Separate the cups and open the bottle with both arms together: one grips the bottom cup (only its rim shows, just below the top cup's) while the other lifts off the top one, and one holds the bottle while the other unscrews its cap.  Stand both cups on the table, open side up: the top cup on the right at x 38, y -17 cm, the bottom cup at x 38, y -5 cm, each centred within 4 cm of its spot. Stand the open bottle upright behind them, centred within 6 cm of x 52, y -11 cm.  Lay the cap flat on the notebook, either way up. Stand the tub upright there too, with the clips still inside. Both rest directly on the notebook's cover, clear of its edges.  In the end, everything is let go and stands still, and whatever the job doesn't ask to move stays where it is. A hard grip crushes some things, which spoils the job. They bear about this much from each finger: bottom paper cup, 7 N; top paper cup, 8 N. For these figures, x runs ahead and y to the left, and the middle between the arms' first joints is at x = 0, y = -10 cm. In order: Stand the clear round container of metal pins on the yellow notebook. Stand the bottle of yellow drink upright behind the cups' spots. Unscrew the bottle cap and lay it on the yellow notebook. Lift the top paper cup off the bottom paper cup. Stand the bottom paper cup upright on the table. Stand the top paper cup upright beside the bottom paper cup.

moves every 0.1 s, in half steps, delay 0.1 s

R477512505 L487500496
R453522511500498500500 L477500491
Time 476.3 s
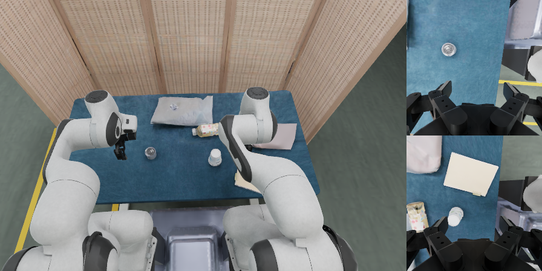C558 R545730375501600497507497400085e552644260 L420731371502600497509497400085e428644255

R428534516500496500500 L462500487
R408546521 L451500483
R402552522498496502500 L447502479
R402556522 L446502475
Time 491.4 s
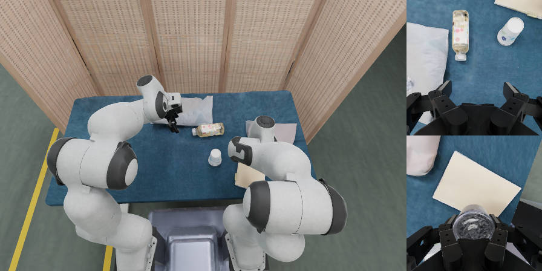C558 R562772377500600500527500404052e551637287 L474756421532595502511498401085e432641316

R534556483 L554528571503494494500
R530576486 L561530578505494493500
R524568486 L548526566505494495500
R520580487 L551536563505494495500
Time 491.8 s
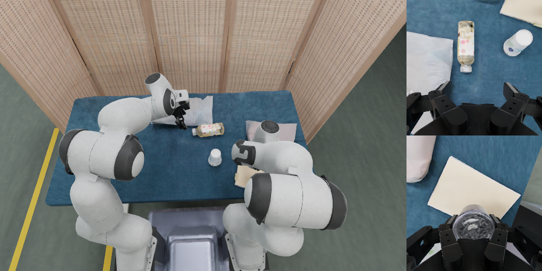C558 R565777376500600501527501404052e552636292 L482758426534594502511498401085e435644323

R517588490 L555542563503494495500
R513596492 L560548564503494495500
R511592490 L563562558503494495500
R509582491 L562574552504494497500
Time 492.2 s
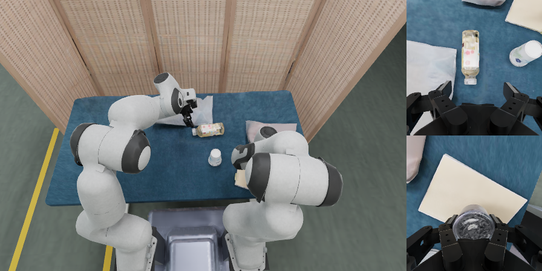C558 R567789376501600501528501404052e554637306 L492763432537593503511498401085e439649331

R507568493 L557578545504494497500
R506546497 L540562539504494499500
R504532501 L531554536504494499500
R503522504 L525546533504494499500
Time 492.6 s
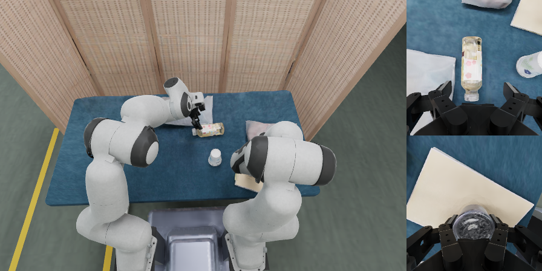C558 R567796374501600500528500404052e555639317 L500772434537593502511498401085e442654338

R501518504 L521540531506494499500
R500516502 L518538528506494499500
R500514502 L514534526504494499500
R498514500 L510530525504494499500
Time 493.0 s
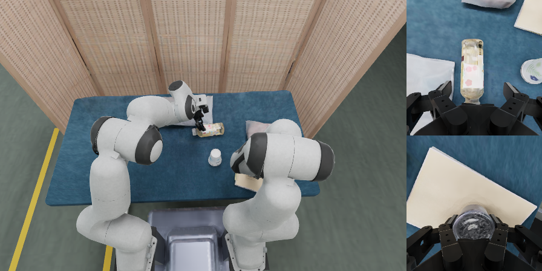C558 R568798375501600500528500404052e555640320 L504777435538593502511498401085e444657341

R498512500 L506526525504494501500
R498512500 L506524525506494501500
R498512500 L506524525506494501500
R498512500 L506524525504496501500
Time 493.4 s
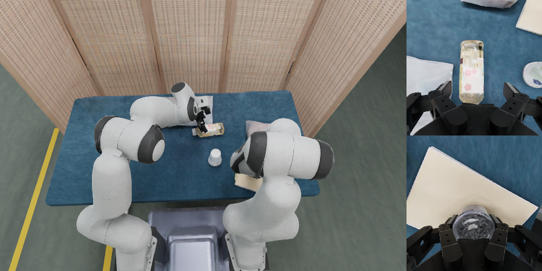C558 R568799375501600500528500404052e555640321 L507780435538593502512498401085e446659343

R498512500 L501520524504496499500
R498510500 L497516525504496499500
R498508500 L493512525504494499500
R498508500 L491508523506494501500
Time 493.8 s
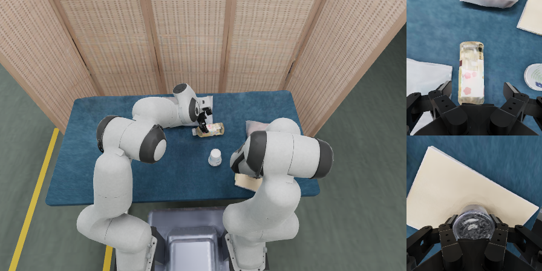C558 R568799375501600500528500404052e555641321 L508782436538593502511498401085e446660344

R498508500 L491506523506494501500
R498508500 L491506521504496501500
R500506500 L490508518
L492506513
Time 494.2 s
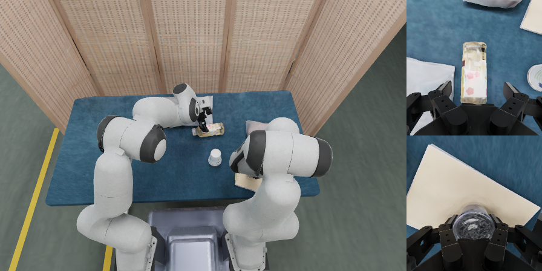C558 R567800375500600500529500404052e555641322 L508782437538592504513499401085e447661344

L491506509
L493502505
L496500503
hold
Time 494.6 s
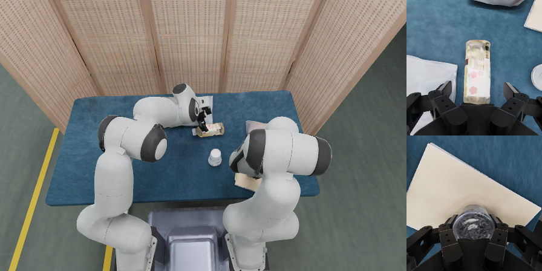C558 R567800375500600500529500404052e555641323 L507783439538593505514500401085e447661345

hold
hold
hold
hold
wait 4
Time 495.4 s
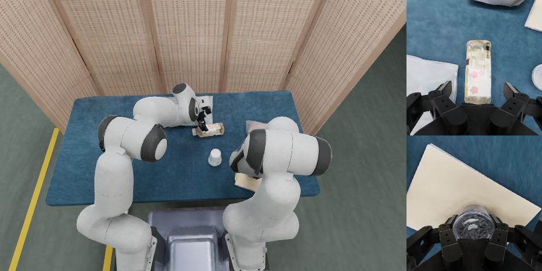C558 R568800375500600500529500404052e555641323 L507783439537593505513500401085e447661345

hold
R498498498500500500533 L506518497500500500487
R500498498500500500533 L514536498500500500487
R500498498500500500532 L524558501500500500490
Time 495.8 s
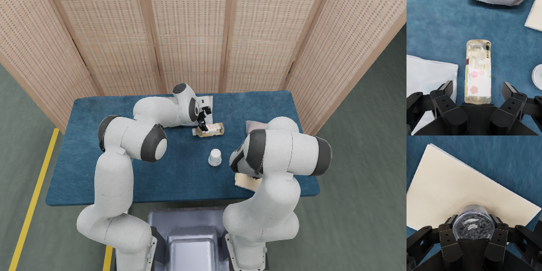C558 R568800375500600500529500404057e555641323 L507784439537593505513500401077e447662345

R500498498500500500524 L533570503
R499500496500500500515 L538572509
R499500496500500500506 L532552512
R499502496 L528542514
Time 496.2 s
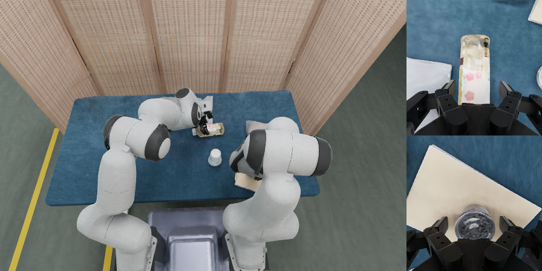C558 R568800375500600500529500404085e555641323 L510792437536593503513498401072e449666348

R499502496 L525532517
R499502496 L522528515
R499502496 L522526513
R499502496 L520524511
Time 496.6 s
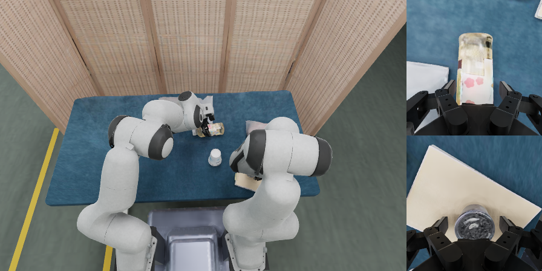C558 R568800375500600500529500404085e555641323 L512798438536593503513498401072e451670351

L520522511
L520520511
L519520509
L518518510
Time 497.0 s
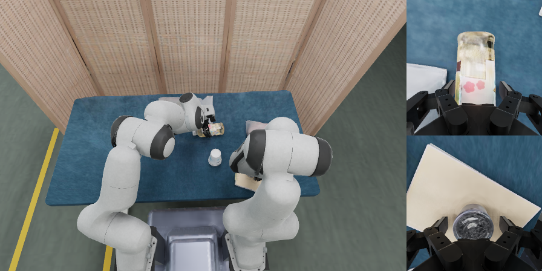C558 R567800375500600500529500404085e555641323 L513801438536593503513498401072e452672352

L515512508
L513508508
L511504509
L511502509
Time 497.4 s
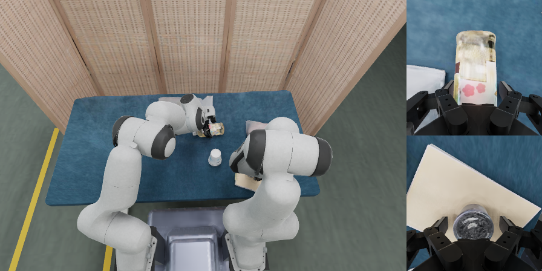C558 R568800375500600500529500404085e555641323 L514802438536593503513498401072e452674353

L511502509
L511502509
L509502507
L506502503
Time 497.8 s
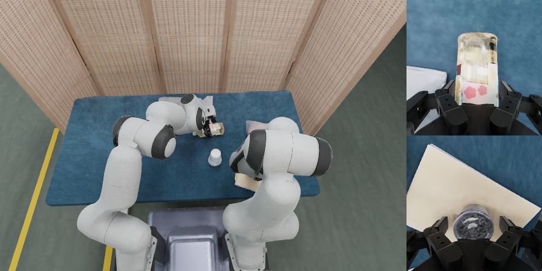C558 R568800375500600500529500404085e555641323 L515802439537593505513500401072e452674353

hold
hold
hold
hold
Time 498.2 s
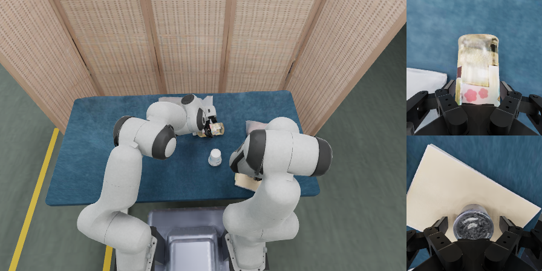C558 R568800375500600500529500404085e555641323 L515803439537593505513500401072e453675354

L500498500500500498468
L500498500500500498468
L500498498500500498472
L498498498500500500482
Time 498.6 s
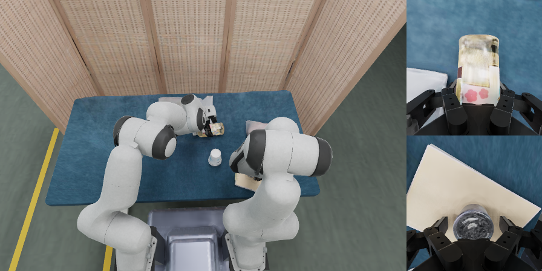C558 R568800375500600500529500404085e555641322 L515803440537593505514500401055e453674354

L498500498500500500485
L498500498500502500485
L498498498500502500485
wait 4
R500472500 L498488498496492499490
R500444500 L498478498492482497490
R498414500 L498468498486472498490
R498392498 L499456496482466499490
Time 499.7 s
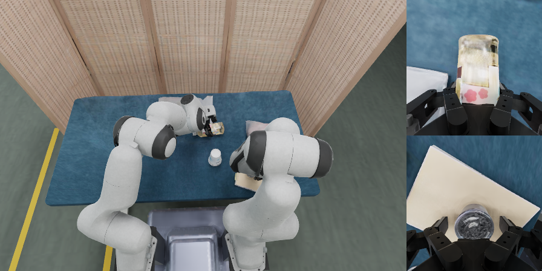C558 R568797376500600500530500405085e555640317 L515802440538592505519498402055e452674353

R495380497500504500500 L499448496480464499490
R490384499500512498500 L497434496478460499490
R484390502500518498500 L497426496474454500490
R475414510499526496500 L497424494469452498490
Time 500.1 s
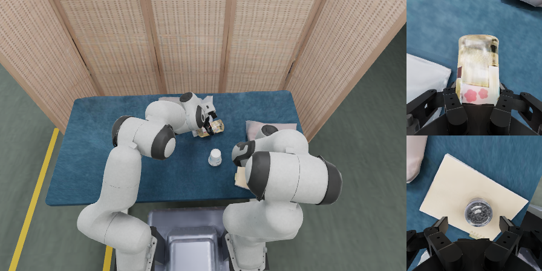C558 R566784377499600500528501404085e553637303 L515799440539592504534490406055e452672352

R464432519497532496500 L497426492467450499490
R459448528497538496500 L495432491465450497490
R456456534495540497500 L490438489465450497490
R455460539496542499500 L488446488463452497490
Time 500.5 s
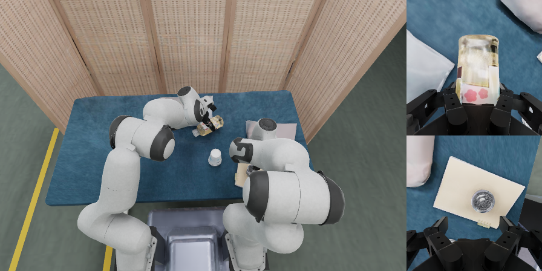C558 R562775380500600502514502401085e551636292 L514791439541591499554475419055e452669350

R451460541496542501500 L484452486461454495490
R450460543496542501500 L482456484459456494490
R448460544496544501500 L482458484457456494490
R448462544494544501500 L478458485456456492490
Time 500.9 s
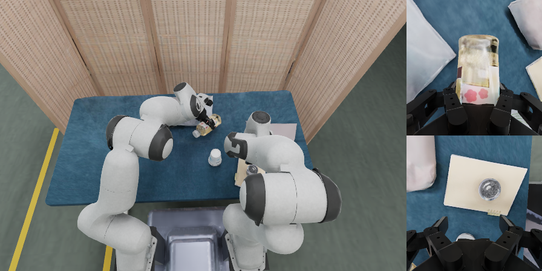C558 R556770386500600502495502400085e549636292 L512788437545589493568461438055e450667349

R448464544494544501500 L478458485456456492490
R448466546494542501500 L476458485456456492490
R448466546494542501500 L478458485454456492490
R448468546494544501500 L477458483454456492490
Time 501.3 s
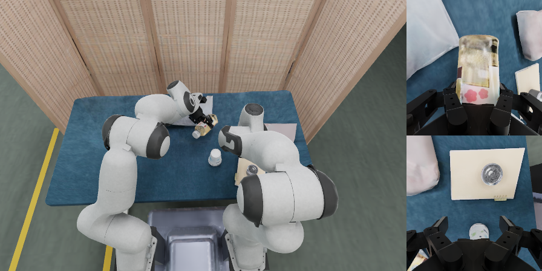C558 R549765391501600503475503403085e548636293 L509785435551585485576447463055e447667350

R448466546494544501500 L478460485454458490490
R448466546494544501500 L477462483454458490490
R448466546494544501500 L477462483454458490490
R448466546494544501500 L477466483454458492490
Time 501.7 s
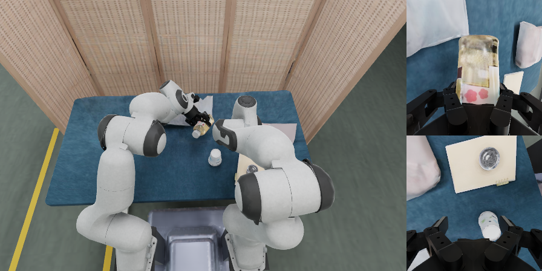C558 R542761397501600503457503410085e547636295 L506783434559578480578438490055e444667351

R448466546494544501500 L477468481454458492490
R450466545494544501500 L477472477454458492490
R450466545492544501500 L476474475452458493490
R450466545492544501500 L476476473452458491490
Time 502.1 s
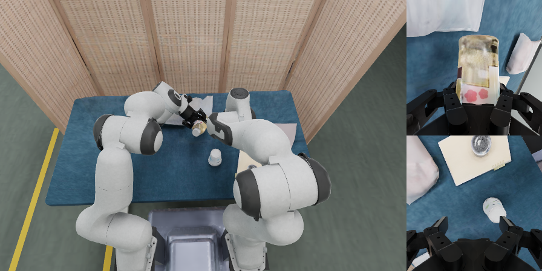C558 R535756403500600503440502420085e546636299 L503781433567571478574435518055e441667352

R450466545494542501500 L476476473452458491490
R444470544494540501500 L474476473452458491490
R439472543494538501500 L474476473452458491490
R431476542494534499500 L476476473452458491490
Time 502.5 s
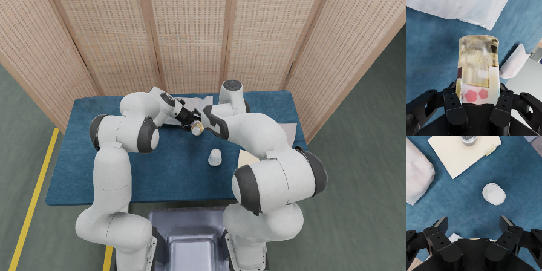C558 R527752409499600503426501433085e545637303 L500782431575563480564438546055e438667352

R425480541494530499500 L476476471452460491490
R417486540494524497500 L476476471452460491490
R413490539494520497500 L476476471452460489490
R410494537493514495500 L478476471454460488490
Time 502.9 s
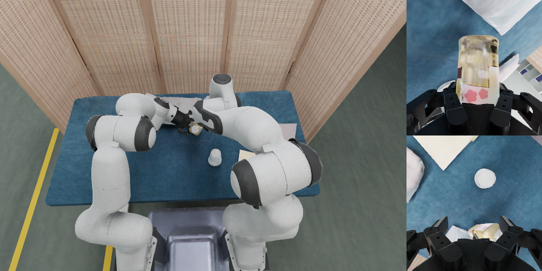C558 R514750415497600502418499443085e544638309 L496783430583554485547449572055e435667353

R410498537495510495500 L478474471454462488490
R434498532495508493500 L482472474464470491490
R434500532497506492500 L484472474464472491490
R432500532497506492500 L485470476464470491490
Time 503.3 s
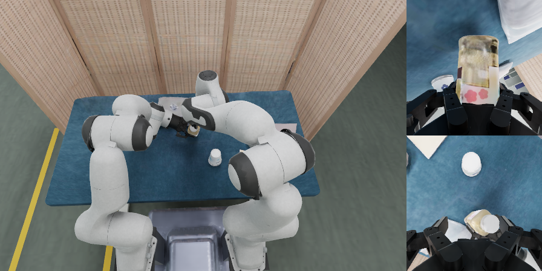C558 R502750417496600501416498445085e543639315 L494784428587549490533459585055e433666353

R441500528497506492500 L487470478466474491490
R433500530497506490500 L485472476466474491490
R433500530497504490500 L485472478466474491490
R437500529497504490500 L487472478468474490490
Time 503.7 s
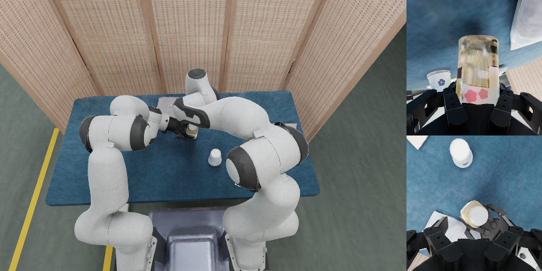C558 R490751420496600501416497446085e542641321 L492785427589545497518471594055e431665352

R459500524497504492500 L485474476464470489490
R483500521497506492500 L483478476460466487490
R503498518499506490500 L487488478462468489490
R512494514499506490500 L491496481466474491490
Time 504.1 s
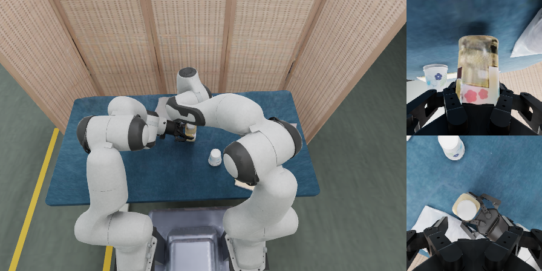C558 R483751422495600500416496446085e540643326 L489786425591541504502485599055e430664351

R512492512501504490500 L496500484473480492490
R514492510501504490500 L499500490477484493490
R510494511499504492500 L501498494483486494490
R505498507 L501502496485490496490
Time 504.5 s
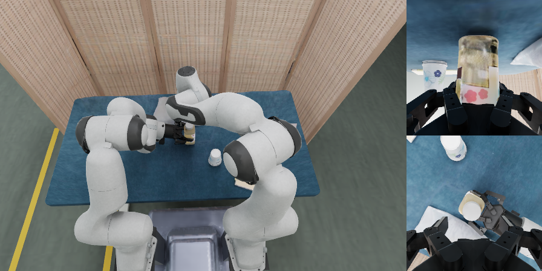C558 R484750423499600500415499447085e540643326 L488788424592539508493495600055e430665352

R501500504 L501504496489494495490
L502508498490496497490
L502508498492496497490
L502504500492496497490
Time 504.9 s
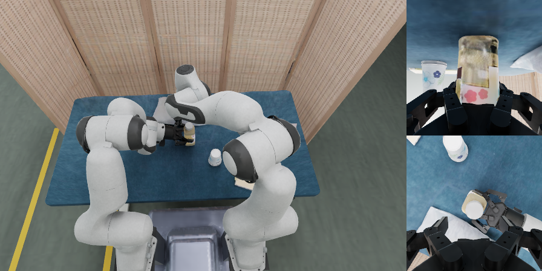C558 R484751423500600499415500448085e540643327 L488789424592538510491497600055e429665352

L504504499492496499490
L504504497492498499490
L504504497494498499490
L504504497494498499490
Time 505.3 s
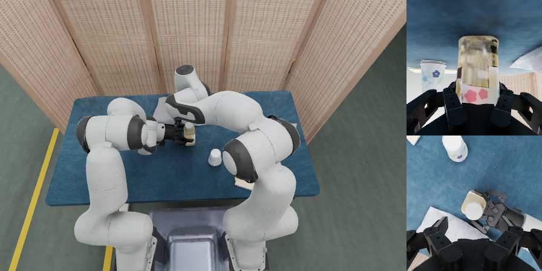C558 R484751423500600499415500448085e540643328 L488789424592538510490497599055e429665352

L504504497494498499490
L501504496494500499490
L501504496
L501504496
L502502498
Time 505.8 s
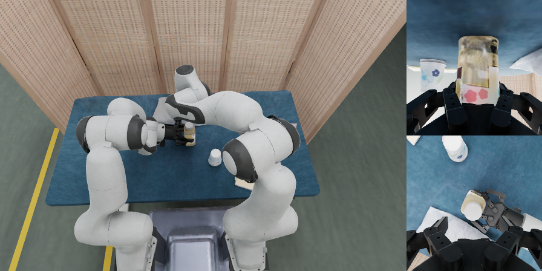C558 R484751423500600499415500448085e540643328 L489789424592538510489500599055e429666352

L500502498
hold
R502512500502500500475
R502524500502500500475
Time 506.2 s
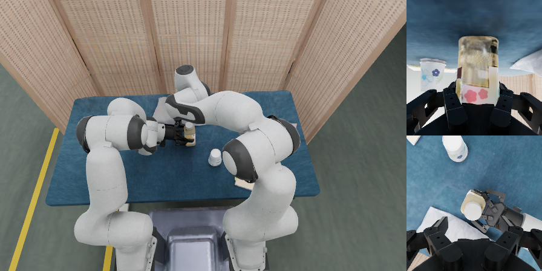C558 R484751423500600499415500448084e540644328 L489789424592538510489500599055e429666352

R502540500502500500478
R502552500502500500487
R498558502
R496550503
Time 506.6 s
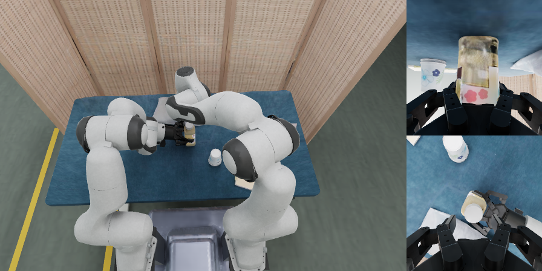C558 R485754423501600499415500447060e540644328 L489789424592538510490500599055e429666353

R496544503
R497538505
R497534505
R496534503
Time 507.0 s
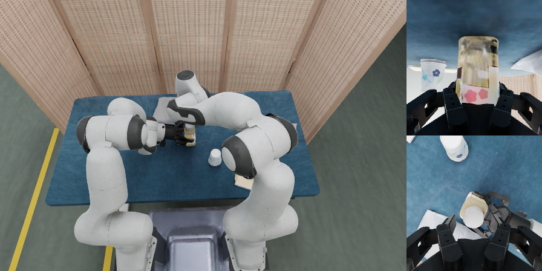C558 R485758423501600498415500447060e540645331 L489789424592538509490500599055e429666353

R496534503
R496534503
R496532503
R496526503
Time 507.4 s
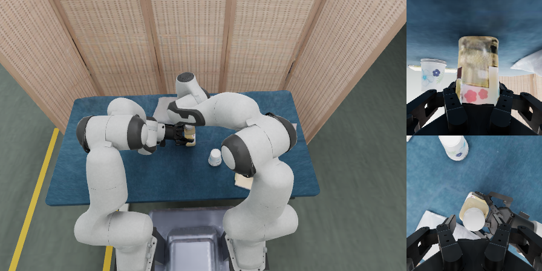C558 R485761423501600498415500447060e540646332 L489789424592538509490500599055e429666353

R496520503
R496516503
R496514503
R496512501
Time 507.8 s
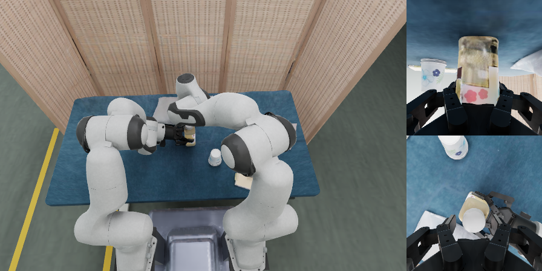C558 R485763423501600499415500447060e539646333 L489789424592538509490500599055e429666353

R498510500
R500506500
hold
hold
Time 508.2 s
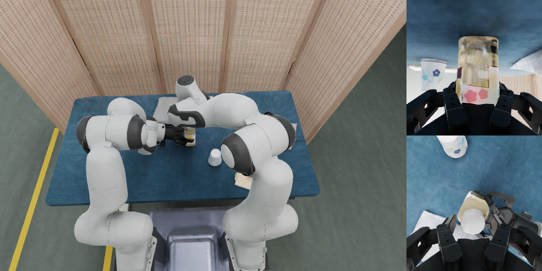C558 R485764423500600500415500448060e539646333 L489789424592538509490500599055e429666353

R500498500500500500460
R500498500500500500460
R500498500500500500463
R500498500500500500472
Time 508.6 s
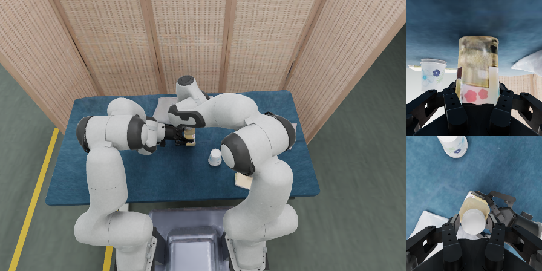C558 R485764424500600500415500448043e539646333 L489789424592538509490500599055e429666353

R500498500500500500481
R500498500498500500483
R500498500498500500483
R500498500498500500483
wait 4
R500498500498452500490
R500498500498404500490
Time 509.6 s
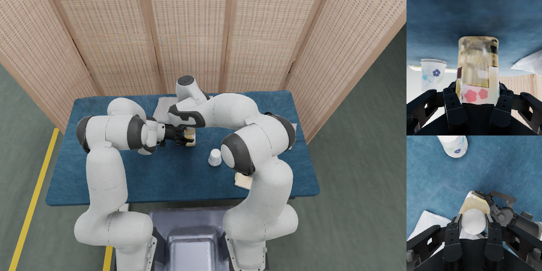C558 R485764424500600500417500445038e539646333 L489789424592538509490500599055e429666353

R500498500498364500490
R500498500500350500490
R500498500500384500490
R500498500500380500490
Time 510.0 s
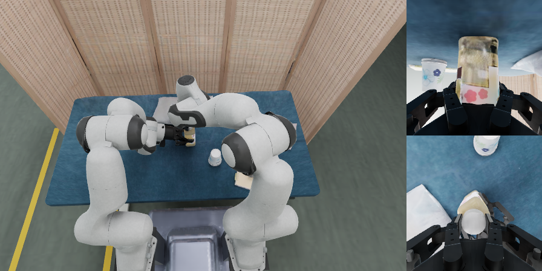C558 R485764423500600500458500409038e540646334 L489789423592537509490501600055e429666353

R500498500500368500490
R500498500500348500490
R500500498500344500490
R500500498500382498490
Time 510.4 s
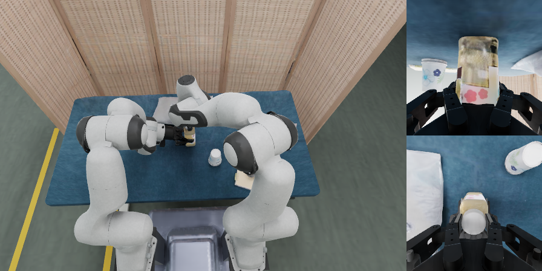C558 R485764424500600500531500405038e542647334 L489789423592537509490501600055e429666353

R500502498500378498490
R500504498498366498490
R500504498498348498490
R502508498498338498490
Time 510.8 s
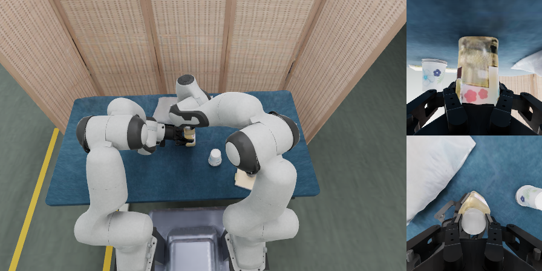C558 R485763424500600501576501435038e543647334 L489789423592537509490500600055e429666353

R502510498498334498490
R502510498496332499490
R502510498496330499490
R504510497496330499490
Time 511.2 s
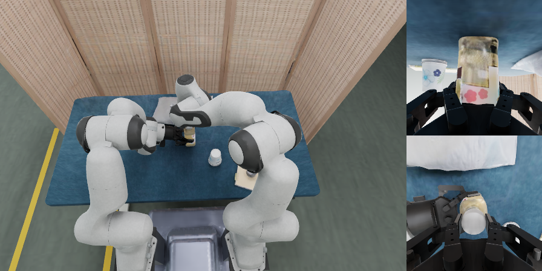C558 R485763424500600502598499519038e545647335 L489789423592537509490500600055e429666353

R504508497496376499490
R506504497496424501490
R506500497496462501490
R506494497498480498490
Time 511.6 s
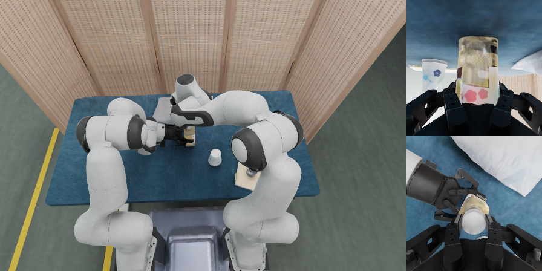C558 R485763424500600501579500561038e547647336 L489789423592537509490500600055e429666353

R506486497498488498490
R506480497498492498490
R506474497498494498490
R506468497
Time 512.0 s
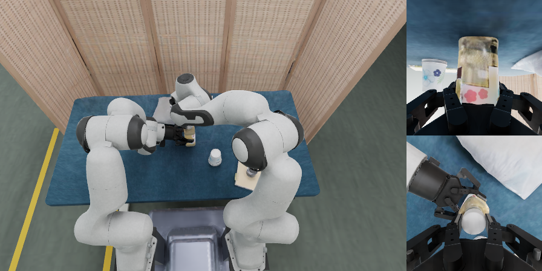C558 R484762424500600501576500565038e547647336 L489789423592537509490500600055e429666353

R506472497
R506478497
R503484495
R501490494
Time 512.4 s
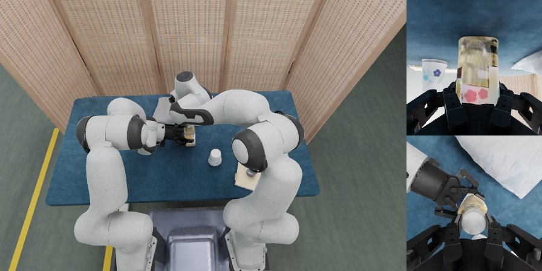C558 R485759425501600501575499566038e547647335 L489789423592538509490500600055e429666353

R499492494
R499496496
R499498496
hold
